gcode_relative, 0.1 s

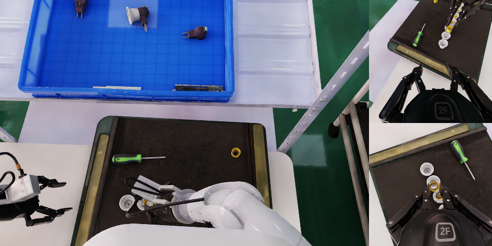R 409 87 98, 17 47 -86, 94 -34 0, 24. L 394 307 155, 33 -59 -74, -89 -45 -4, 65. Camera 222 -29 1033, 43 3 -90, 7 -100 0

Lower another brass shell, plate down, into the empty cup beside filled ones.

T1 G91 G1 X1.3 Y-1.0 Z1.0 A0.0 B-0.1 C0.0 S11.0
T2 G91 G1 X0.0 Y0.0 Z0.0 A0.0 B0.0 C0.0 S65.9
